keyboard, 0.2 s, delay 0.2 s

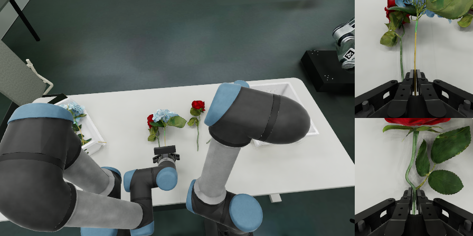R 252 948 601, -8 99 -8, 70 0 -72, 6. L -74 909 409, -9 73 67, 99 0 13, 4. Camera 976, -2 82 57, 100 2 0

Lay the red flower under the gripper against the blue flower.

R> a22 r20 s11 q4 x6 L> d4 x4
